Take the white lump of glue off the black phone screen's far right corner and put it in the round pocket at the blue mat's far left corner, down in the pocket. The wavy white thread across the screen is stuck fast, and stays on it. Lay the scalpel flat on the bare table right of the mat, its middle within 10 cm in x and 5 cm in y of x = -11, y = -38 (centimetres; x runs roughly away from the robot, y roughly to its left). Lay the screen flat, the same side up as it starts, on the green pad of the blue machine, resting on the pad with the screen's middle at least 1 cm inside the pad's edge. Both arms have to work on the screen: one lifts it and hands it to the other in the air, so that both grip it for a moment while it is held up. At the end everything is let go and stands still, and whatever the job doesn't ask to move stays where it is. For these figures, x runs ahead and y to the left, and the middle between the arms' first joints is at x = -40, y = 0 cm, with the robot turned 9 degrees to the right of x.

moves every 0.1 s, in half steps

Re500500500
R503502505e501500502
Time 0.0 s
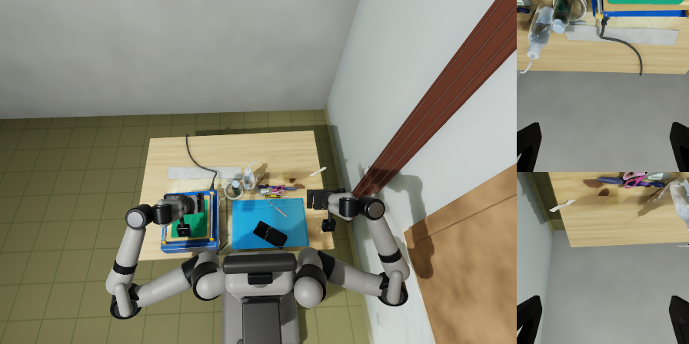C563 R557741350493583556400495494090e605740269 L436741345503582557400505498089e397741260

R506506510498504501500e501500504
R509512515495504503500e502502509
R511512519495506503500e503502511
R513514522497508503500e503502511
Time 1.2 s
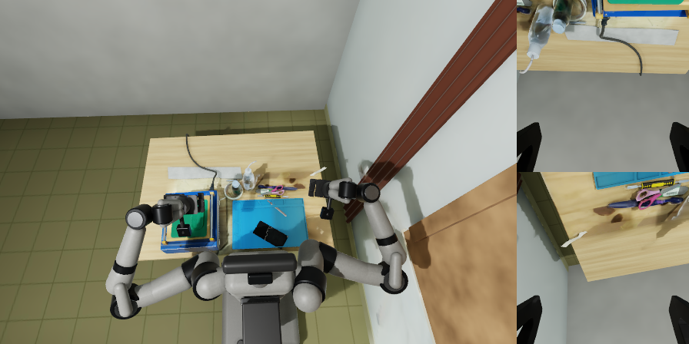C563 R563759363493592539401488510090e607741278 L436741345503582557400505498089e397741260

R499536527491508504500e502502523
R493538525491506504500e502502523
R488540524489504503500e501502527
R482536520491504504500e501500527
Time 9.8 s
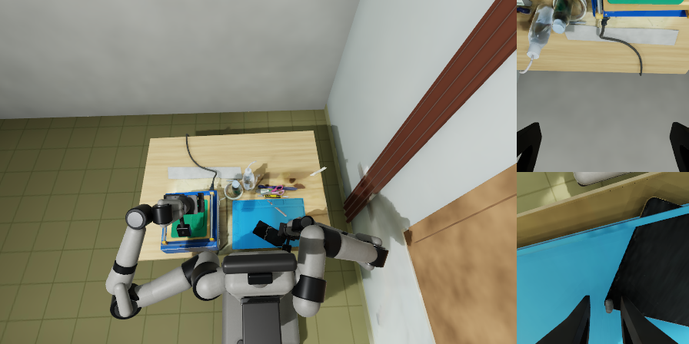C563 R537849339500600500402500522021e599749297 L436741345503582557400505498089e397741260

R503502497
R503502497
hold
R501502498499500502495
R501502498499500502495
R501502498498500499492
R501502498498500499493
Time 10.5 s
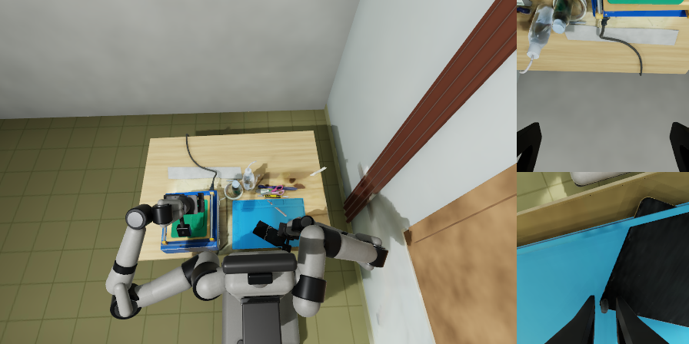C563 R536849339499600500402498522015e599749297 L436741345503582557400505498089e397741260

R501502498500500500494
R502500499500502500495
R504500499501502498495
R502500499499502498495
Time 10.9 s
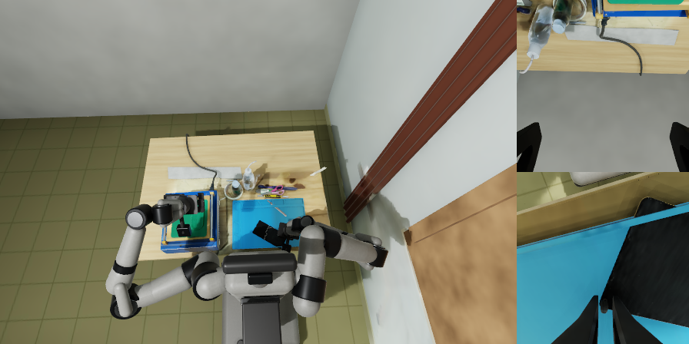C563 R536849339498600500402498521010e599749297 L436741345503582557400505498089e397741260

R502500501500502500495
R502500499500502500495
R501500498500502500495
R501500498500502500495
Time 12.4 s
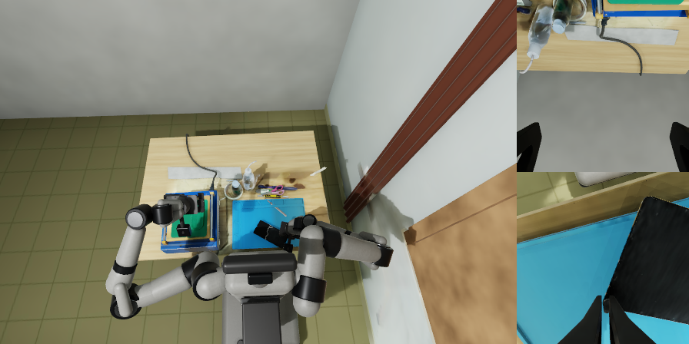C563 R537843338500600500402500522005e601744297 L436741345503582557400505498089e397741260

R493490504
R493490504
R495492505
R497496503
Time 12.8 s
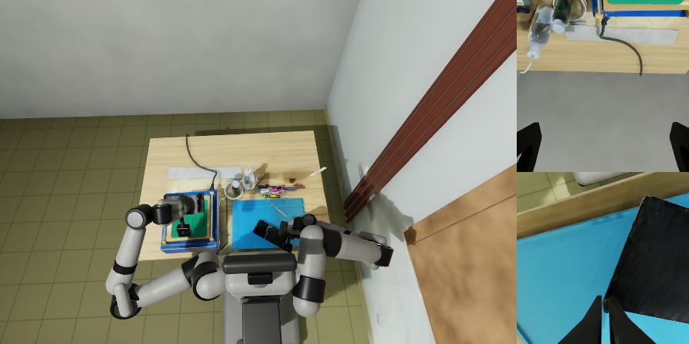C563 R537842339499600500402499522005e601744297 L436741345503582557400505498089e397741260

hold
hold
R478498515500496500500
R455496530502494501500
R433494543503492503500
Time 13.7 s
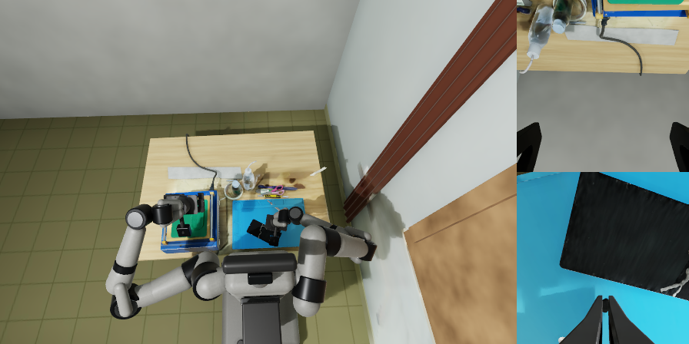C563 R519841348499600502401499516004e592756305 L436741345503582557400505498089e397741260

R438496550506492500500
R436492549506492502500
R438494550506492502500
R439496550506494500500
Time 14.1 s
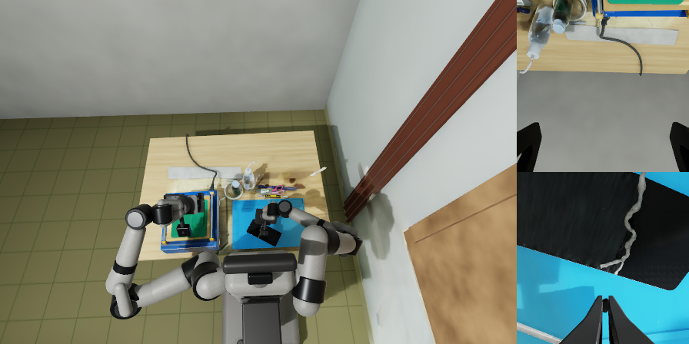C563 R507840356498600504401498511004e582762311 L436741345503582557400505498089e397741260

R438494550506492500500
R436494549506492500500
R438494550506492500500
R438494548506492502500
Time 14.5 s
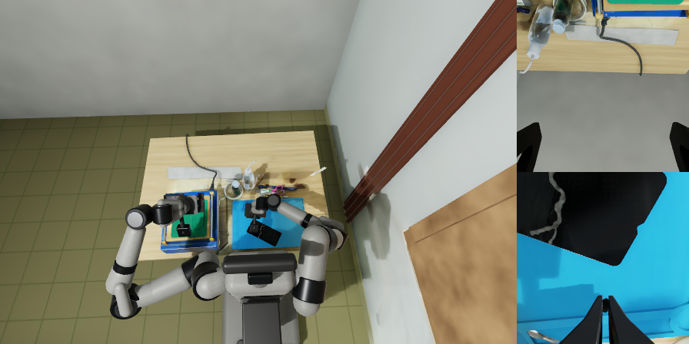C563 R495840364498600507400498506004e571766318 L436741345503582557400505498089e397741260

R436494548506492502500
R438492548506494500500
R434496547506492502500
R439502546506492502500
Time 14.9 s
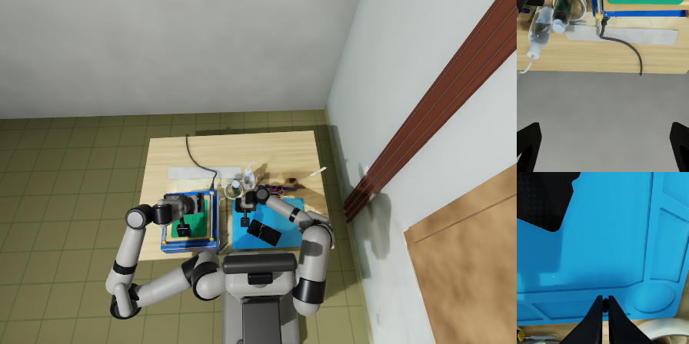C563 R484840371498600509400498502004e560768323 L436741345503582557400505498089e397741260

R446506542506494502500
R460502529
R472512520502496501500e465492516
R483522516e470494511
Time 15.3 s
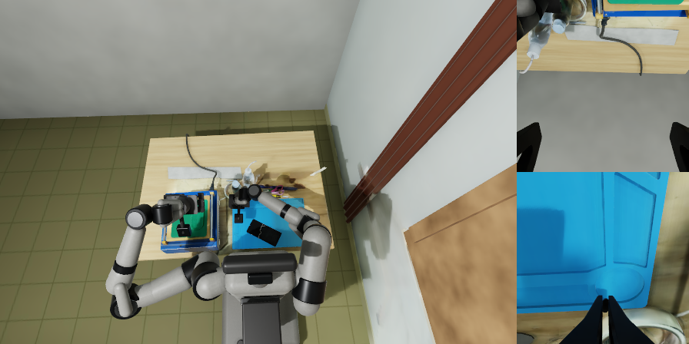C563 R476841377497599511400497500004e550767327 L436741345503582557400505498089e397741260

R491526512502496499500
R486522505501494502500
R487518503
R493516502
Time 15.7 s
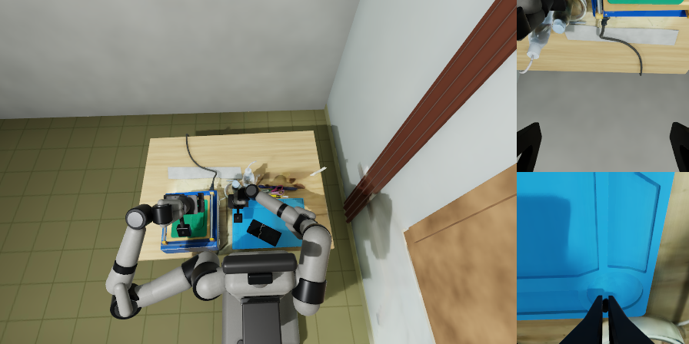C563 R474846379498599513400498498004e546767328 L436741345503582557400505498089e397741260

R493514502
R493514502502496501500
R493514502
R494516500
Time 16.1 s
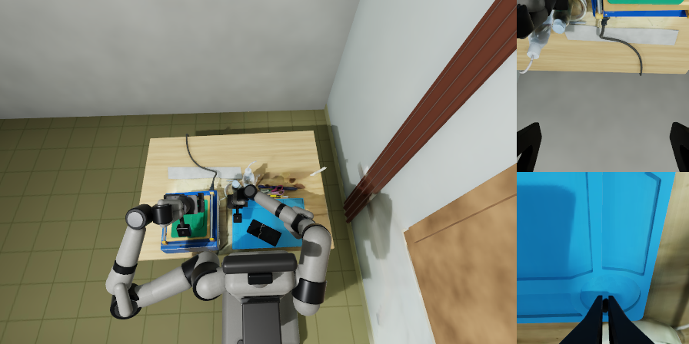C563 R473847380498599514400498497004e544766328 L436741345503582557400505498089e397741260

R496512499
R499506498
R499504498
R501504498
R501504498
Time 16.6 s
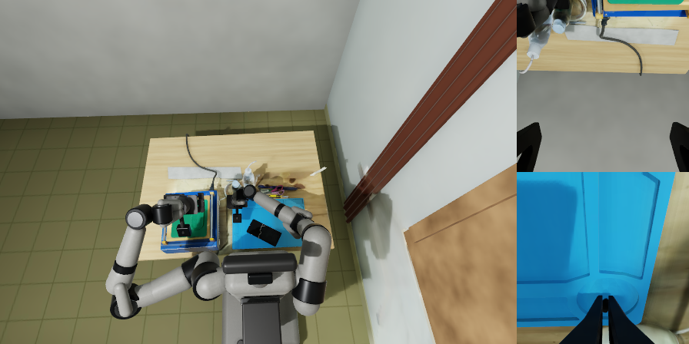C563 R473848380498599514400498496004e543766328 L436741345503582557400505498089e397741260

R501504498
R501504498
R501504498
hold
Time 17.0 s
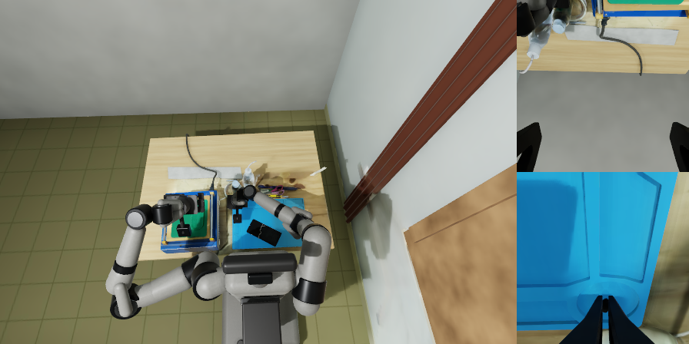C563 R473849380497599514400498496004e543767328 L436741345503582557400505498089e397741260

hold
hold
hold
R500500500500500500514
R500500500500500500510
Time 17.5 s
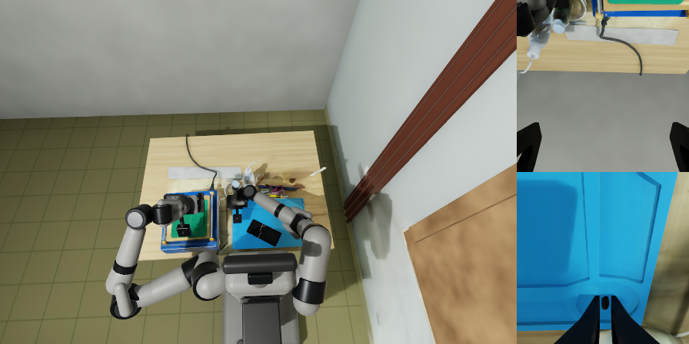C563 R473849380497599514400498496011e543767328 L436741345503582557400505498089e397741260

R500500500500500500506
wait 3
R500492500
R500482500
R519464499498496499500
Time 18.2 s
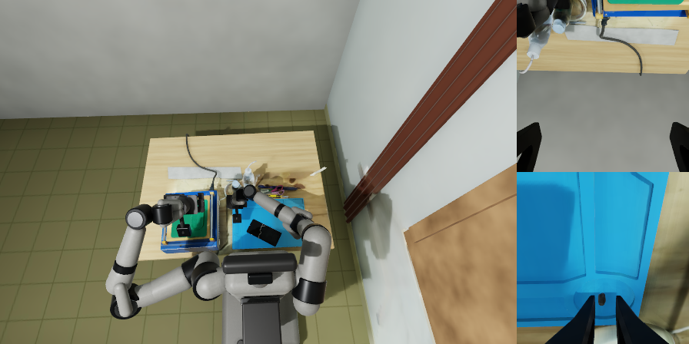C563 R472848380497599514400497496015e543767328 L436741345503582557400505498089e397741260

R533446498498490499500
R564454502500480494500
R576466501498472493500
R553482501497480495500
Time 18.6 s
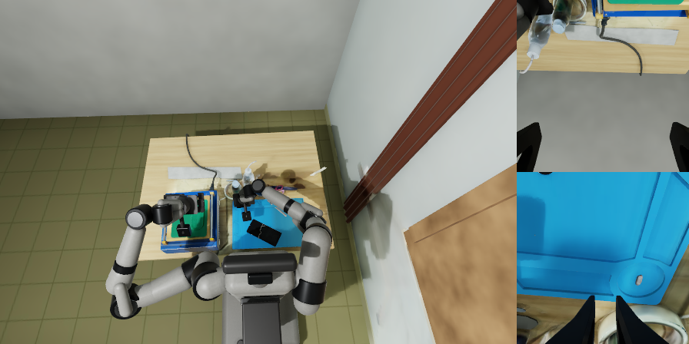C563 R483839379497599510402499481015e553762330 L436741345503582557400505498089e397741260

R553492501499480498513
R559496495496472499513
R549494500499478498508
R561500503500480494500
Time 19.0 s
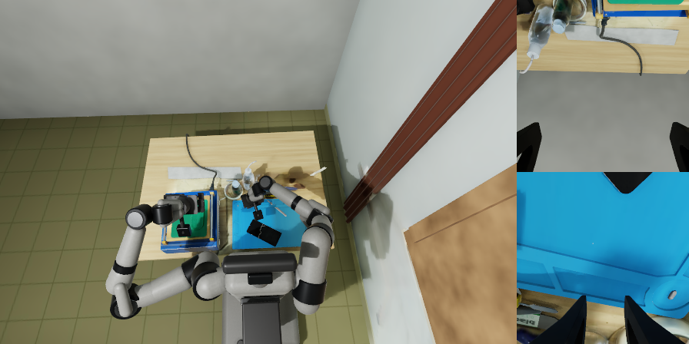C563 R492839378496600507406499466026e559758330 L436741345503582557400505498089e397741260

R565502496497472495500
R550498498499478496500
R558500500499480496500
R565502496497472497500
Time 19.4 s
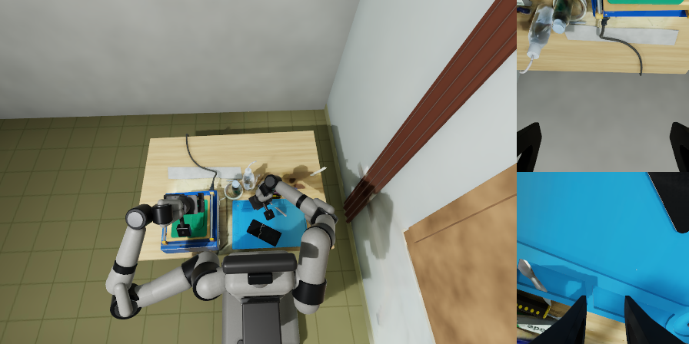C563 R501840377497600504412499453027e562756331 L436741345503582557400505498089e397741260

R549498500499478498500
R553498501499482496500
R548496498499478498500
R546494499499478498500
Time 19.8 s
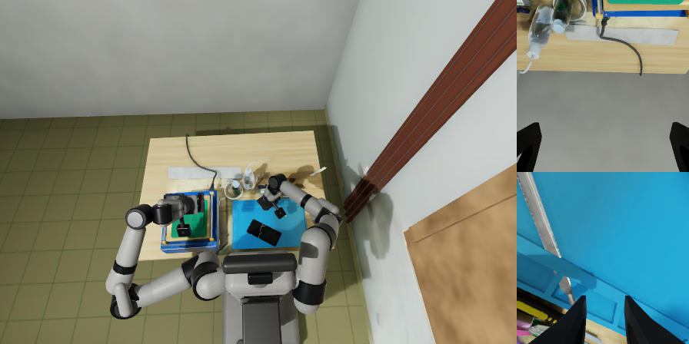C563 R512840376497600502420499439027e566754330 L436741345503582557400505498089e397741260

R531498500501486498500e513468507
R525498498501488498500e508464508
R525494507501490498500
R528494511502490499500
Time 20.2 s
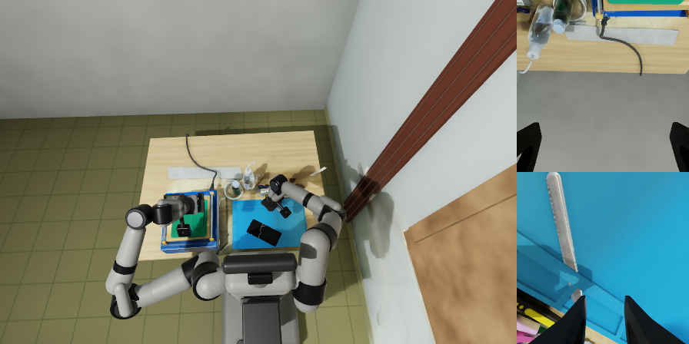C563 R517840375498600500427498431027e568749331 L436741345503582557400505498089e397741260

R526500505501492498500
R520502501501494498500e502468509
R515500504502494499500e499464510
R514492510502494501500
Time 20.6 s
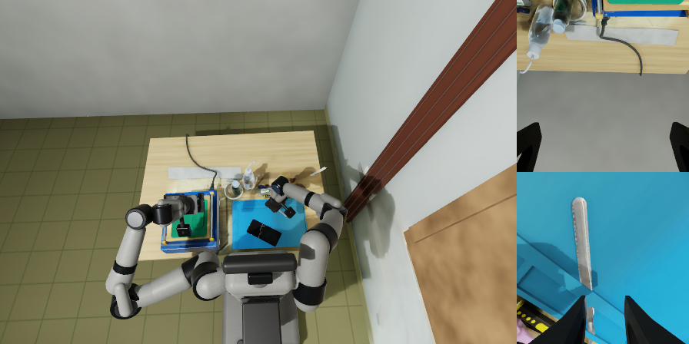C563 R521841374500600499431499427027e568745332 L436741345503582557400505498089e397741260

R510492509
R515498504502494499500
R515502500e496474507
R505498503e494476509
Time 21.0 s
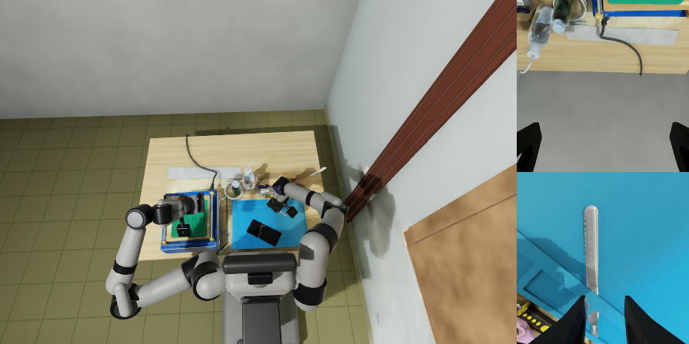C563 R524842374501600499434500425027e569742332 L436741345503582557400505498089e397741260

R501492511
R496492509
R495496505
R495496505
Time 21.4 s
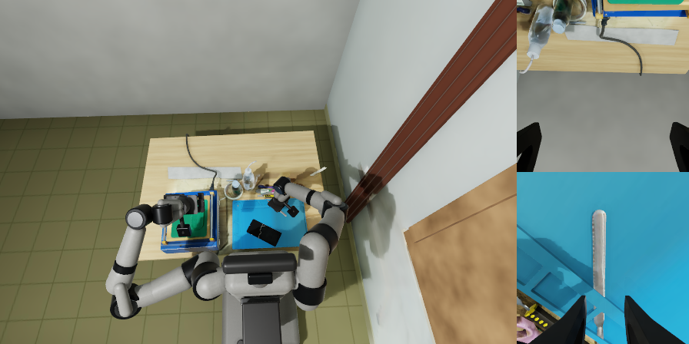C563 R525841374501600500433500425027e568741333 L436741345503582557400505498089e397741260

R497496503
hold
hold
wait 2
R501514502
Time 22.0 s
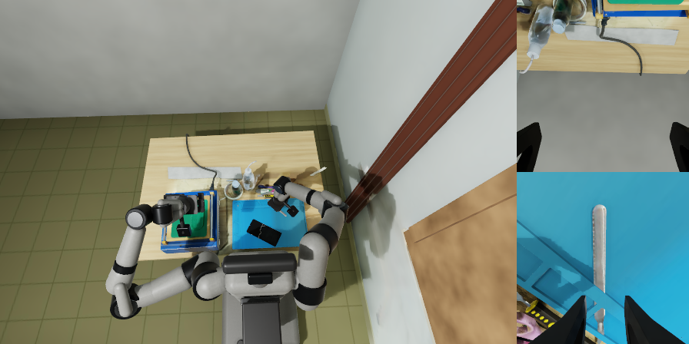C563 R524841375500600500433500426027e568740333 L436741345503582557400505498089e397741260

R501524504
R503526505
R499520498e482494508
R499518496498500499500e481490510
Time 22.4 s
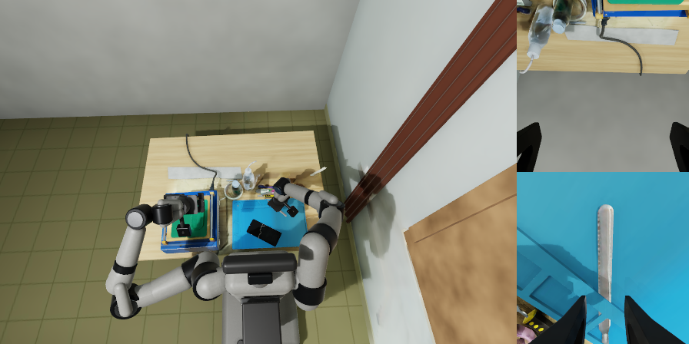C563 R525845376500600500433500426027e566741334 L436741345503582557400505498089e397741260

R500512500
R498508508
R499512502
R501514498
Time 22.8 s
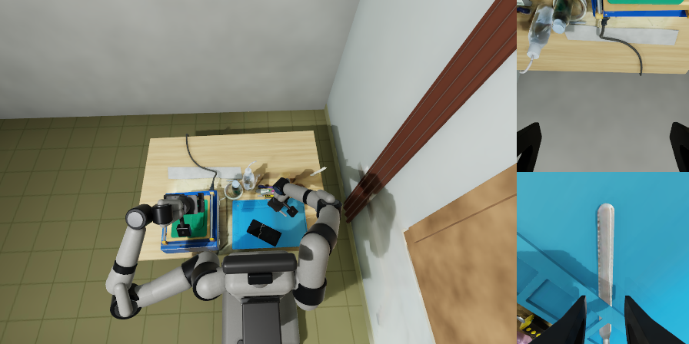C563 R525846377500600500433500426027e563741335 L436741345503582557400505498089e397741260

R501516498500502500500e482494506
R502516494e482492508
R501506496
hold
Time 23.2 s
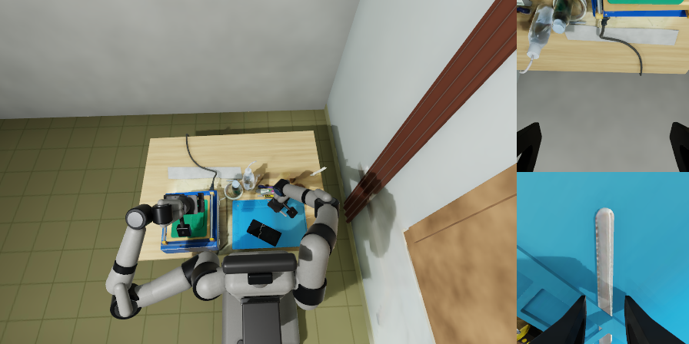C563 R525849377500600500432500427027e561740335 L436741345503582557400505498089e397741260

hold
R503502497
R503502497
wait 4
R500504500
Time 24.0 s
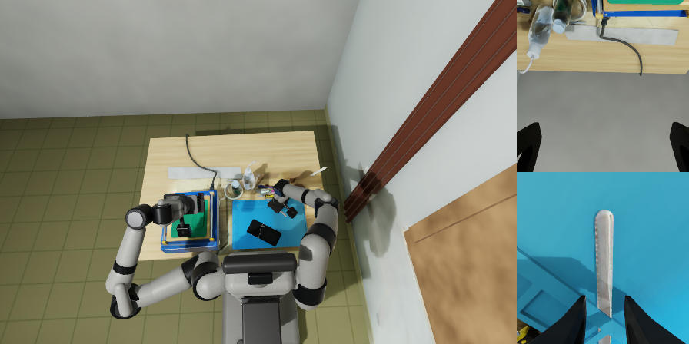C563 R525849376500600500432500427027e561740335 L436741345503582557400505498089e397741260

R500506500
R500508500
R498508499
R499508498
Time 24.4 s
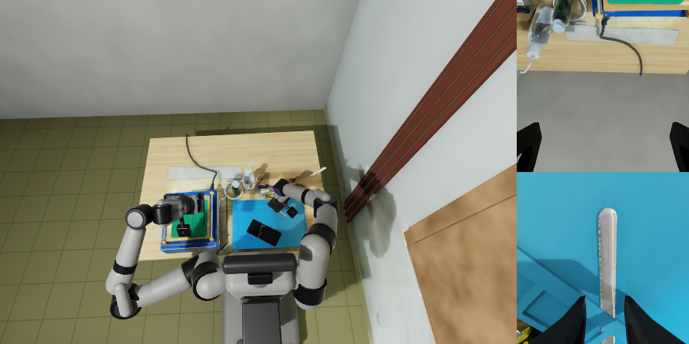C563 R525849377500600500431500427027e561740336 L436741345503582557400505498089e397741260

R499506498e491498504
R499506498500498500494e491496504
R499504498500498500494
R499506498500500500488
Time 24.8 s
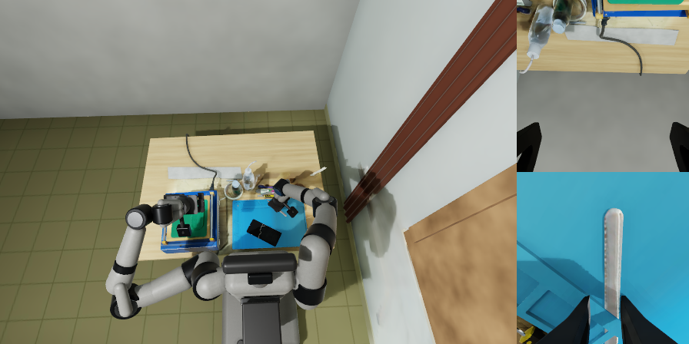C563 R526849377501600500432501427019e560739336 L436741345503582557400505498089e397741260

R495506495500498500488
R494506492499498502490
R494506490498500501494
R496506491498500501494
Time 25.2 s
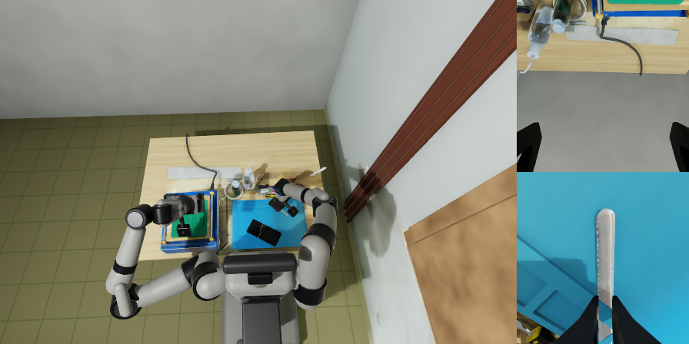C563 R526849378501600501432502427009e560739336 L436741345503582557400505498089e397741260

R496506491498500501495
R494506490498500501495
R496498491498500501504
R494492490
R496484493
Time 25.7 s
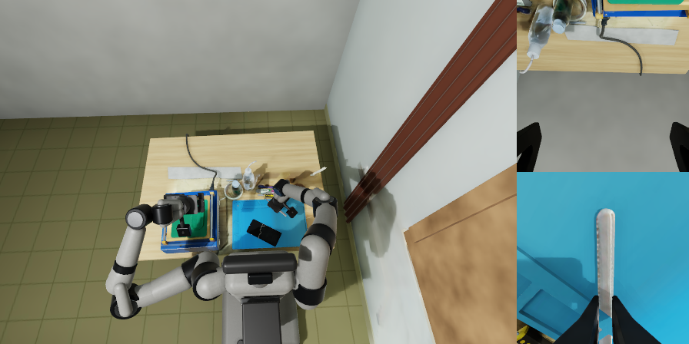C563 R524849376499600499432499427009e560738336 L436741345503582557400505498089e397741260

R502478501
R509470504
R514464510
R510474509
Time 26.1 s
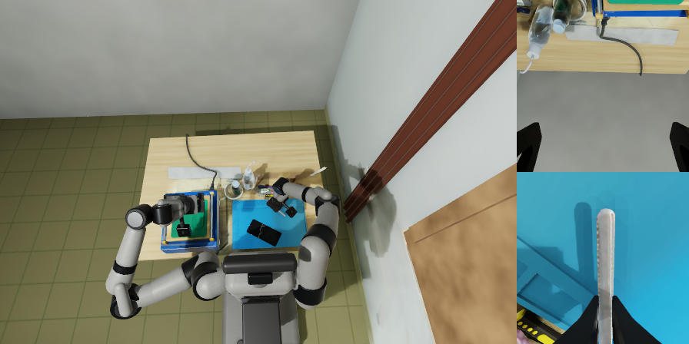C563 R523844376498600499432498427009e561736336 L436741345503582557400505498089e397741260

R509486506
R508494502
R508496502
R509496504
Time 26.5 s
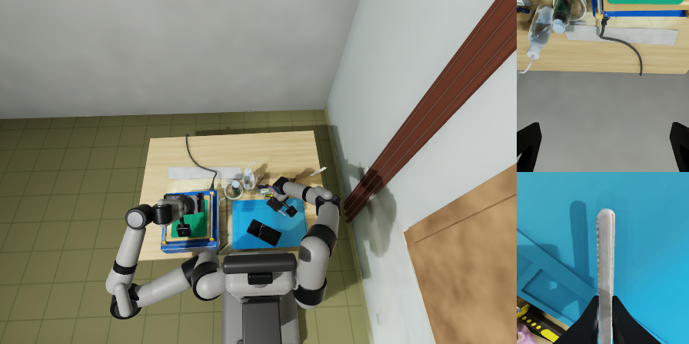C563 R523844376498600499432498427009e562735336 L436741345503582557400505498089e397741260

R509496504
R505496503
R503496503
hold
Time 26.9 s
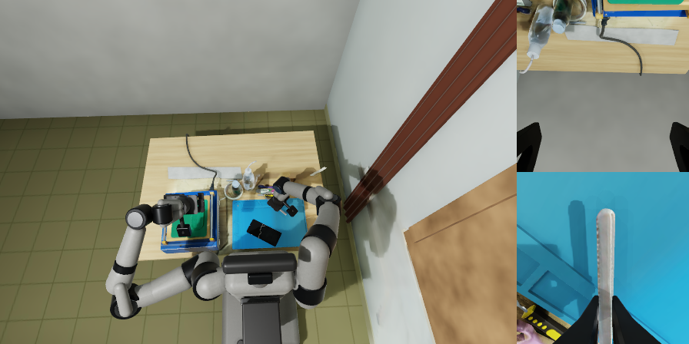C563 R524843376499600499432499427009e563735336 L436741345503582557400505498089e397741260

hold
hold
R524498494500506500500
R549498486500514500500
R574500484501520498500
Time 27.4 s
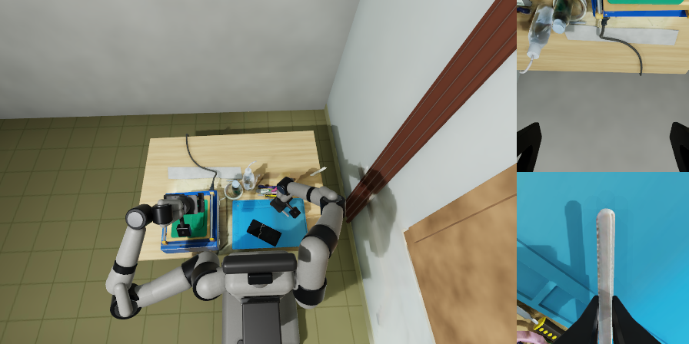C563 R527843374499600499429498429009e565734335 L436741345503582557400505498089e397741260

R581500484502520499500
R570498483502518501500
R569498483502520501500
R572498484502520501500
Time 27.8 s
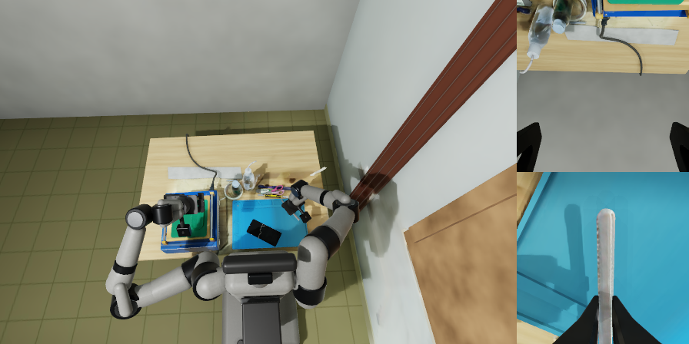C563 R544842370500600499419499441009e576730329 L436741345503582557400505498089e397741260

R572498484500520500500
R573498482501520498500
R569498481502520501500
R569500481502520501500
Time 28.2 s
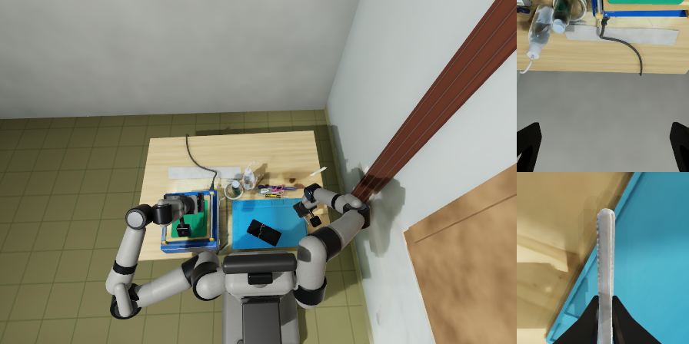C563 R556842367500600499413500451009e583727325 L436741345503582557400505498089e397741260

R573500482502520501500
R567504480500518500500
R555504479499516502500
R539506483499514502500
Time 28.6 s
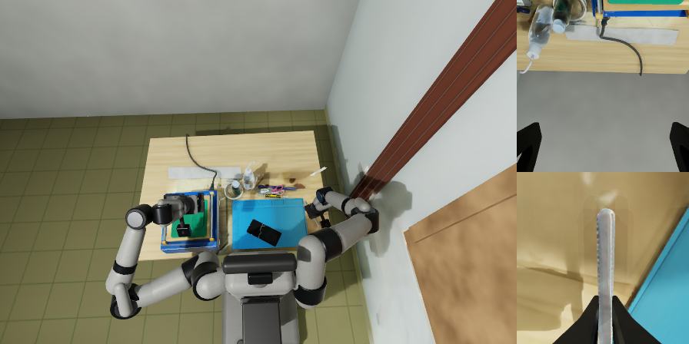C563 R571841364501600500407501463009e588725320 L436741345503582557400505498089e397741260

R526518486499508502500
R517528490
R513530491
R510524494
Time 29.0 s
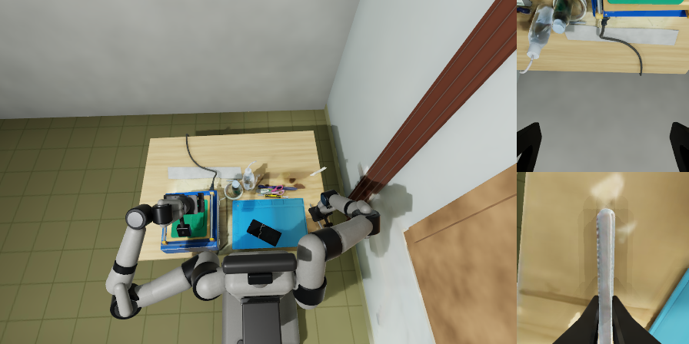C563 R575845361501600499406501466009e589726319 L436741345503582557400505498089e397741260

R504520499
R504518499
R504516499
R504514501
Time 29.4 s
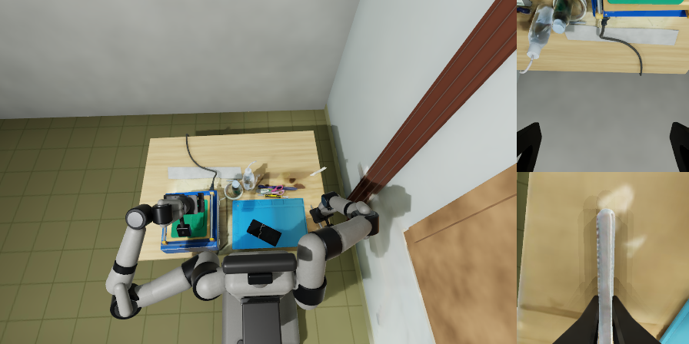C563 R577847361501600499406501466009e589728319 L436741345503582557400505498089e397741260

R503514503
R501514502
R499510504
R497506505
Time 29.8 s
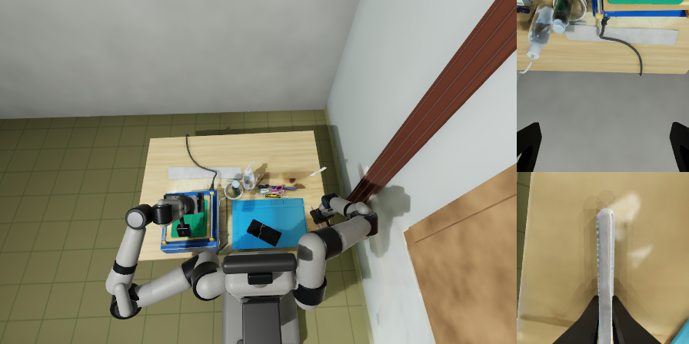C563 R577849360501600499406501466009e588729319 L436741345503582557400505498089e397741260

R496502507
R498502508
R498502506
R497502505
R497502503
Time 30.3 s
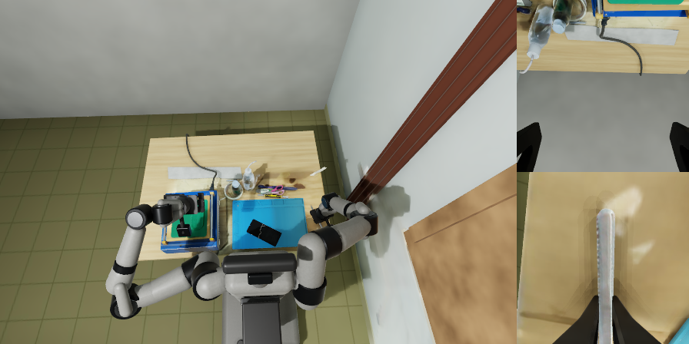C563 R577849361501600499406500466009e588729319 L436741345503582557400505498089e397741260

hold
hold
hold
hold
R502500501500502500516
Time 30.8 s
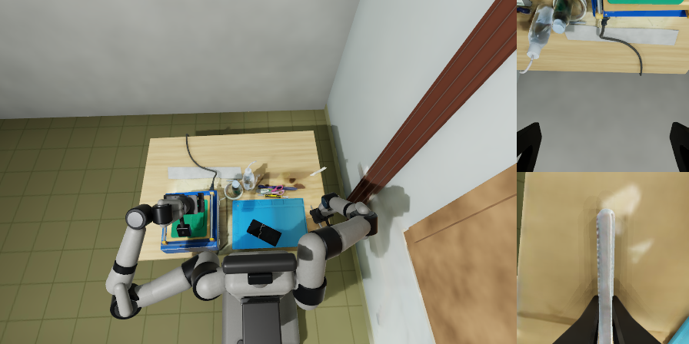C563 R577849361500600500406500466011e588729319 L436741345503582557400505498089e397741260

R502500501500502500516
R500500500500500500511
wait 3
R499492498
R501482498
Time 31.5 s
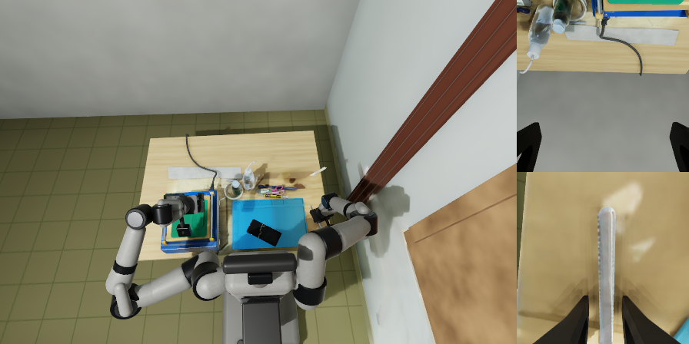C563 R577849361500600500406500466023e588728319 L436741345503582557400505498089e397741260

R485462494
R470444488500496500500
R455448484498484499540
R447460480499476498540
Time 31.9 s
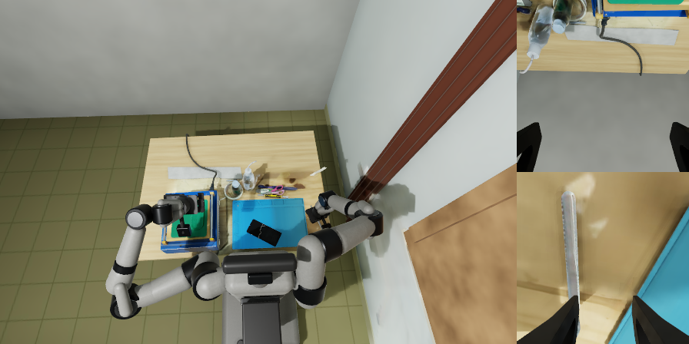C563 R569840359498600500408498460047e590723318 L436741345503582557400505498089e397741260

R448472478499476498540
R444484475501476498533
R443494479501474496521
R441498474499474498508
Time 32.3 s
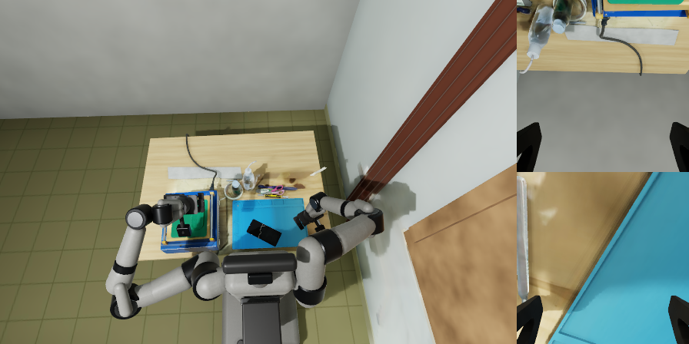C563 R559838355499600500415499448089e589720318 L436741345503582557400505498089e397741260

R434500477501472498500
R436498477501472498500
R438500476501474498500
R438500476501472498500
